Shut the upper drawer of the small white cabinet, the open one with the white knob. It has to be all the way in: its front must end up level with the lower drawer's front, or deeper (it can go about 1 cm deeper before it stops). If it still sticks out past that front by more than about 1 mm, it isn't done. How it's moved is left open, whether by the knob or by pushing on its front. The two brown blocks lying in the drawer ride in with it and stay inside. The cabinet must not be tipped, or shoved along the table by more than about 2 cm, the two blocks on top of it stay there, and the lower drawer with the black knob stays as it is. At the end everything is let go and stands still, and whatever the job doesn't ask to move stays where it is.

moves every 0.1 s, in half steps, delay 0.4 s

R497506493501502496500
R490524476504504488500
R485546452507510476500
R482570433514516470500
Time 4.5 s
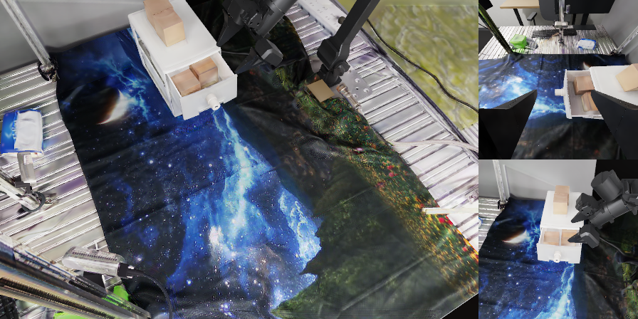C563 R499654389434566464454503589087

R488586417521518468500
R497596412524518470500
R506596413526518477500
R512588422526514484500
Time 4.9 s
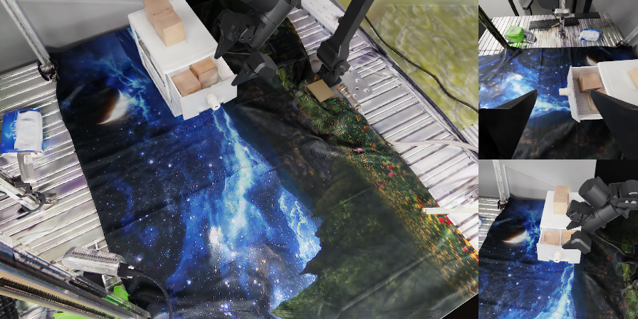C563 R497661382441575469458504591086

R514568439523510492500
R511542464515508496500
R503516485506504499500
hold
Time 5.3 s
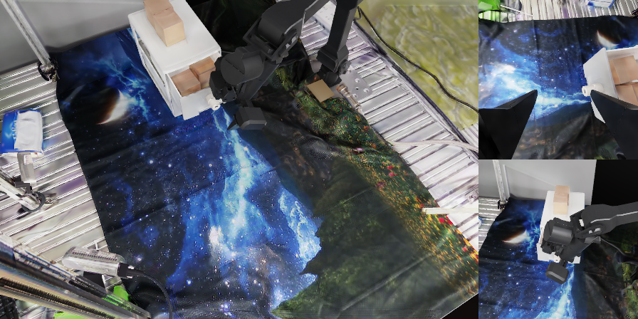C563 R497679366454588490469495595086

hold
hold
hold
hold
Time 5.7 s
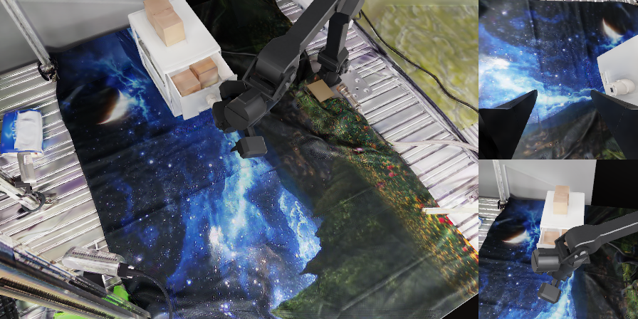C563 R499687359456590500473486595086

R496506509
R492514521
R491520526
R494512515
R493508517
R489506522
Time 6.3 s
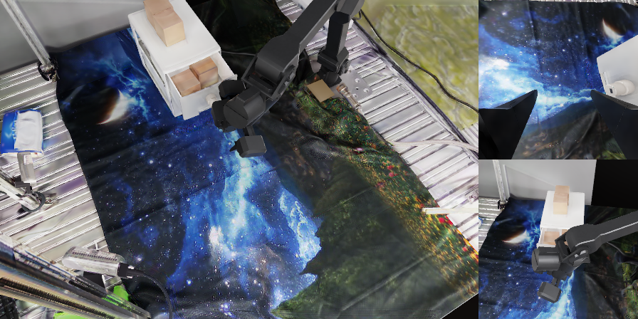C563 R498688360456590500473487595086

R488506523
R488504523
R488502523
R486502527
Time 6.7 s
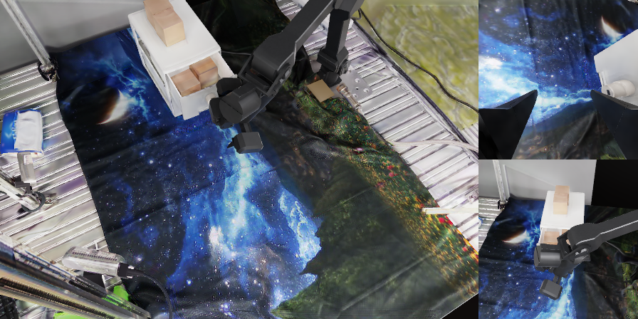C563 R497690364456590500473487595086

R485502528
R485500528
R490502520
R490502520
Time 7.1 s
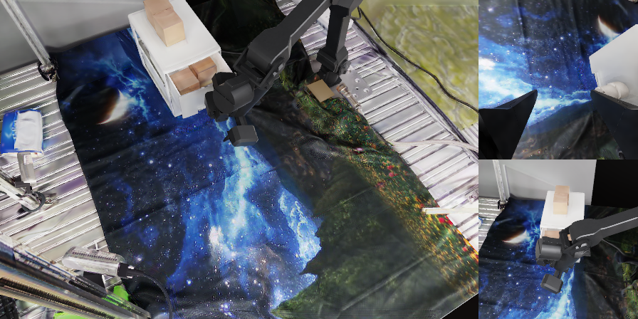C563 R494690369456590500473487595086

R488502523
R486502527
R487502525
R489502522
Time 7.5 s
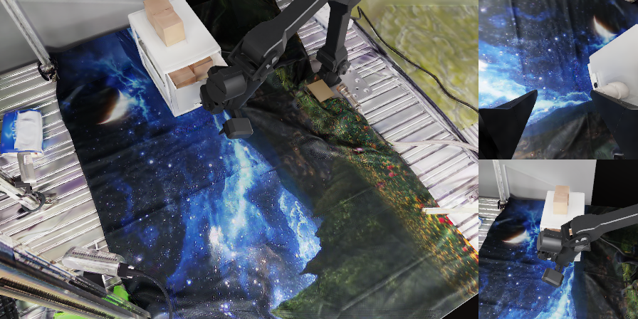C563 R492690373456590499473487595086

R490502520
R493500517
R493500513
R492502514
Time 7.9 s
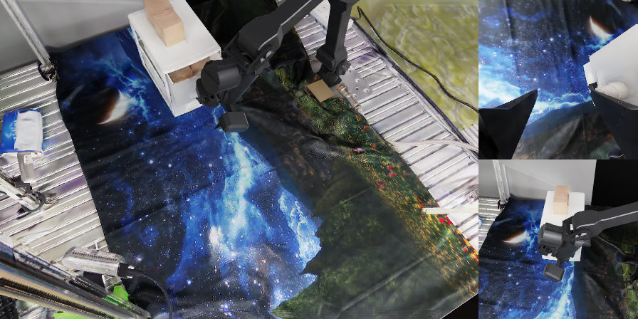C563 R489690378456590499473488595086

R494502515
R495502514
R496502509
R496502509
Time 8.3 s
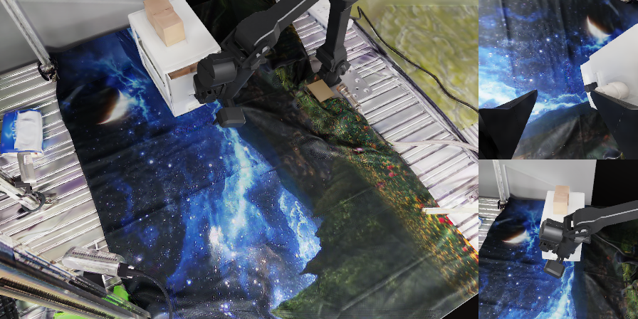C563 R488690381456590499473488595086

R496500509
R496500509
R496500509
R496502509
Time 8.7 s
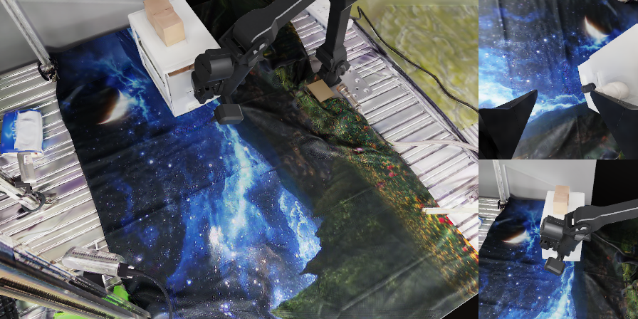C563 R486691383456590499473488595086

R496502509
R497502510
R496500509
R496502509
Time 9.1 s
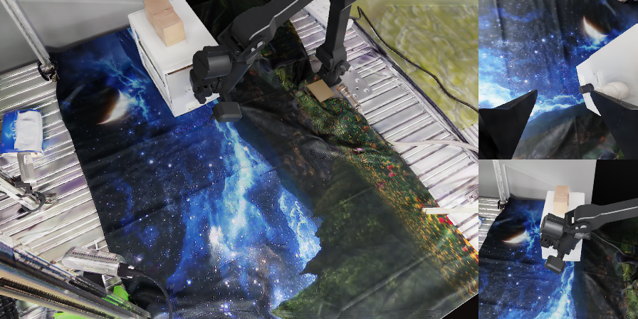C563 R485691384456590499473488595086

R496500509
R497502508
R499500504
hold
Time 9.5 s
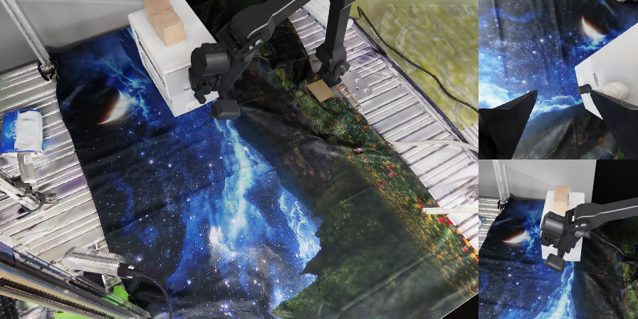C563 R485691386456590499473488595086

hold
hold
R507486483
R524450446
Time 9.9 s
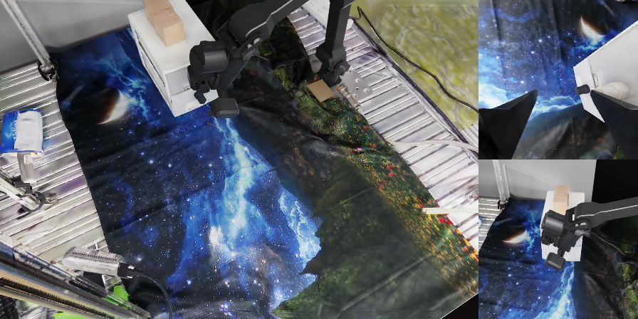C563 R484691387456590499473488595086

R544420418
R543428430
R523468467
R505494493
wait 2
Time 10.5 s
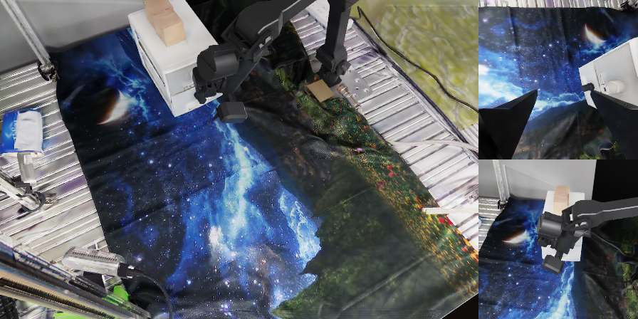C563 R489680376456590499473488595086

hold
hold
hold
hold
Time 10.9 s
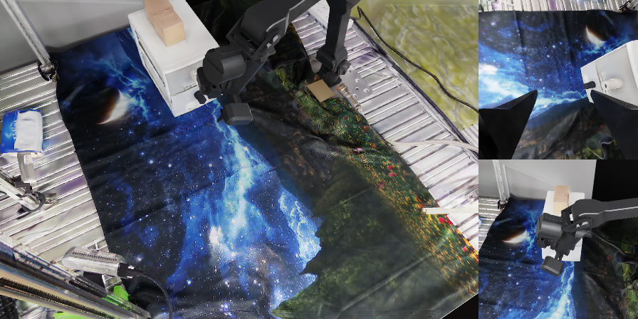C563 R491678374456590500473487596086

hold
hold
hold
hold
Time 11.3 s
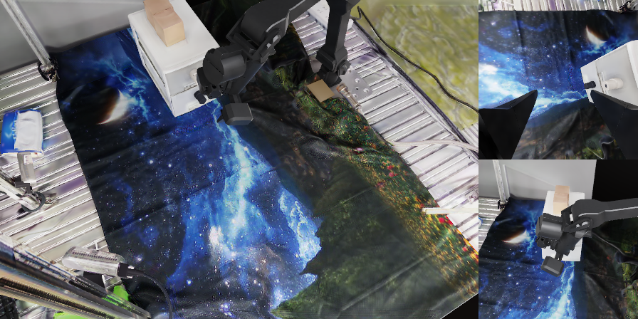C563 R491678374456590500473487595086

hold
hold
hold
hold
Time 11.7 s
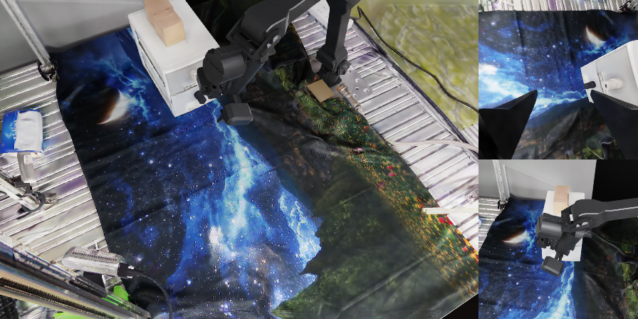C563 R491678374456590500473487595086

done
